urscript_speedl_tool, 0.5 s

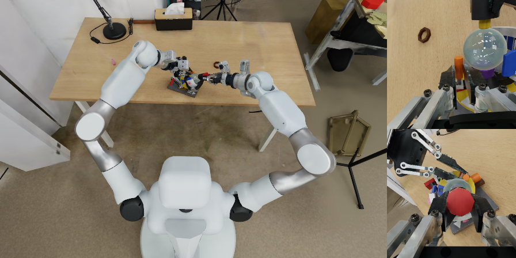R 49 760 703, -77 41 49, 63 41 66, 27. L -4 786 753, 62 70 35, -6 48 -87, 10. Camera 877, 1 88 48, 100 -1 0

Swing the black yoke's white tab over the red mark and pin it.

speedl(in_tool([-0.001, 0.000, -0.001, 0.00, 0.00, 0.00]), a=5) # right
rq_move(217) # right
speedl(in_tool([-0.014, -0.003, 0.001, -0.02, 0.04, -0.07]), a=5) # left
rq_move(255) # left
